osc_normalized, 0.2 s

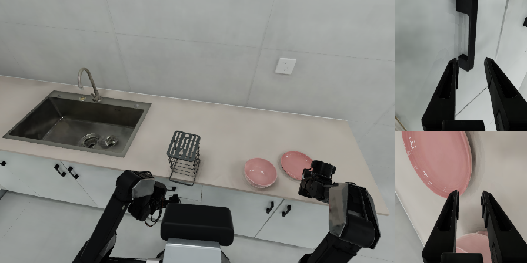R 389 -450 75, 61 -18 -77, -74 22 -64, 21. L 370 187 -95, 71 -7 -70, -69 8 -72, 27. Camera -94 -4 876, 68 3 -74, 7 -100 2

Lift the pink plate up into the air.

[0.004, -0.001, -0.008, 0.000, 0.000, 0.000, 0.56, 0.000, 0.000, 0.000, 0.000, 0.000, 0.000, 0.41]
